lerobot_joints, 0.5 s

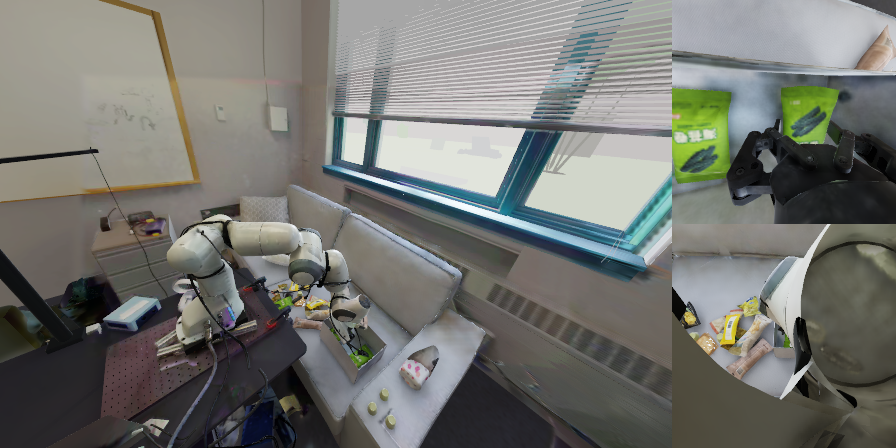R joints -42 84 13 -84 -4 152 -32, 466 -205 34, -10 32 -94, 9 95 31, 78. Camera -73 -677 1075, 62 64 -45, 74 -67 6
{"j1.pos": -41.6, "j2.pos": 83.8, "j3.pos": 12.6, "j4.pos": -84.2, "j5.pos": -3.7, "j6.pos": 152.5, "j7.pos": -31.9, "grip.pos": 94}

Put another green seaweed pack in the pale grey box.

{"j1.pos": -41.6, "j2.pos": 86.1, "j3.pos": 12.7, "j4.pos": -80.6, "j5.pos": -3.6, "j6.pos": 152.0, "j7.pos": -33.6, "grip.pos": 94}
